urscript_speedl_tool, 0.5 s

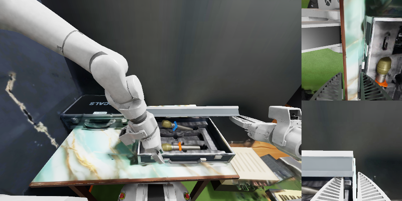R 410 347 379, -1 39 92, 100 -1 2, 26. L 44 448 244, 34 94 0, -2 1 100, 37. Base. Camera 597, 0 55 84, 100 0 0

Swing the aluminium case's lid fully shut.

speedl(in_tool([-0.123, -0.004, -0.043, -0.01, -0.06, 0.02]), a=5) # right
rq_move(195) # right
speedl(in_tool([0.005, -0.067, -0.031, -0.01, 0.00, 0.01]), a=5) # left
rq_move(148) # left
set_base([0.000, 0.000, 0.000])
